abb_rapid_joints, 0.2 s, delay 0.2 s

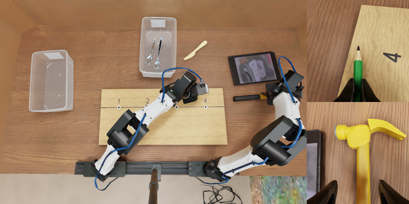R joints -37 117 81 -25 14 47, 358 -583 64, 20 -47 -86, -98 -9 -18, 49. L joints -45 132 95 -12 18 29, 373 -201 56, 20 -66 -73, -98 -20 -9, 10. Camera 145 0 919, 20 2 -98, 0 -100 -2
T_ROB_R: MoveAbsJ [-36.5,117.5,80.5,-24.9,14.5,46.5], vmax, fine, tool0;
T_ROB_R: g_MoveTo 49.0;
T_ROB_L: MoveAbsJ [-44.8,131.7,95.4,-12.2,18.0,28.9], vmax, fine, tool0;
T_ROB_L: g_MoveTo 9.6;

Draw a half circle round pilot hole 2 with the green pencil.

T_ROB_R: MoveAbsJ [-32.7,108.8,73.0,-30.4,6.3,27.3], vmax, fine, tool0;
T_ROB_R: g_MoveTo 50.1;
T_ROB_L: MoveAbsJ [-44.4,134.8,95.3,-10.2,22.0,25.7], vmax, fine, tool0;
T_ROB_L: g_MoveTo 20.5;
